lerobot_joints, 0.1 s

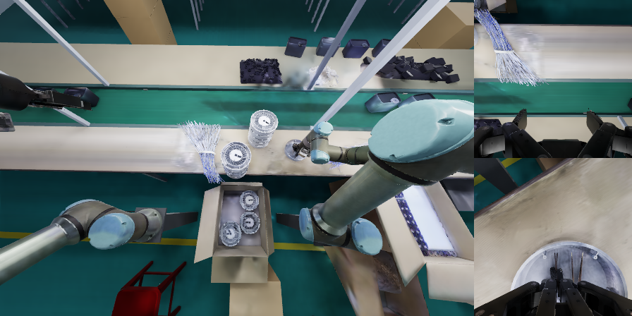R joints 80 -63 132 -160 -91 21, 445 -409 21, 0 -1 -100, 52 86 0, 3. L joints 73 -126 111 -104 -83 -14, 377 520 534, 48 0 -88, 0 100 0, 88. Camera 83 4 869, 36 0 -93, 2 -100 0
{"right_j1.pos": 79.7, "right_j2.pos": -62.9, "right_j3.pos": 132.4, "right_j4.pos": -160.1, "right_j5.pos": -90.9, "right_j6.pos": 21.4, "right_grip.pos": 4, "left_j1.pos": 73.0, "left_j2.pos": -126.4, "left_j3.pos": 111.3, "left_j4.pos": -103.6, "left_j5.pos": -82.7, "left_j6.pos": -14.3, "left_grip.pos": 100}

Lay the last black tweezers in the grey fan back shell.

{"right_j1.pos": 79.7, "right_j2.pos": -62.9, "right_j3.pos": 132.4, "right_j4.pos": -160.1, "right_j5.pos": -90.9, "right_j6.pos": 21.4, "right_grip.pos": 21, "left_j1.pos": 73.0, "left_j2.pos": -126.4, "left_j3.pos": 111.3, "left_j4.pos": -103.6, "left_j5.pos": -82.7, "left_j6.pos": -14.3, "left_grip.pos": 100}
